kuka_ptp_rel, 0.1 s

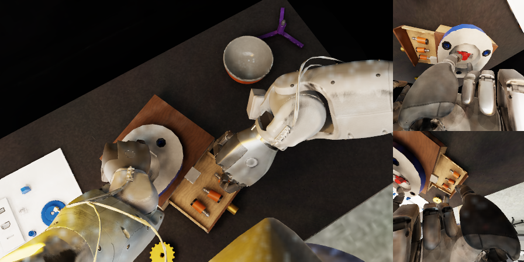R joints 120 -54 -47 115 -144 -25 33, 328 -117 157, 23 11 -97, 15 -99 -7, 28, tips -44 -75 195, -40 -113 198, -22 -78 99, -2 -81 93, 16 -87 81. L joints 130 -2 -66 108 -49 -22 -32, 437 49 127, 8 9 -99, 98 -18 6, 25, tips -43 79 190, -41 116 195, -20 79 100, 0 81 94, 18 85 83. Camera 222 31 955, 26 -15 -95, -50 -86 0

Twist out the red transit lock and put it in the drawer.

R: GRIP(26.8)
L: PTP_REL {A1 -0.27, A2 0.04, A3 -0.01, A4 -0.24, A5 0.01, A6 0.03, A7 0.06}
L: GRIP(25.8)
